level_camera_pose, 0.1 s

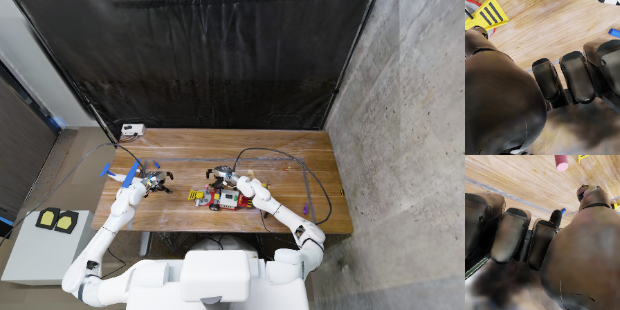R -105 1217 630, -55 83 -6, 29 13 -95, 32, tips -29 -140 239, -27 -181 240, -7 -144 142, 13 -146 138, 32 -150 128. L -313 1202 592, 34 94 -4, -16 10 98, 74, tips -42 128 234, -43 214 235, -12 152 144, 5 158 133, 24 162 123. Camera 1373, 2 83 55, 100 -2 0
R474804408445583494529513405032t500500500i500500500m500500500r500500500l500500500 L422800398534594496484510598074t500500500i500500500m500500500r500500500l500500500

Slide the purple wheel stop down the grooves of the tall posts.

R474793403436577502518518403035t500499500i500501500 L422800398534594496484510598076i500499500
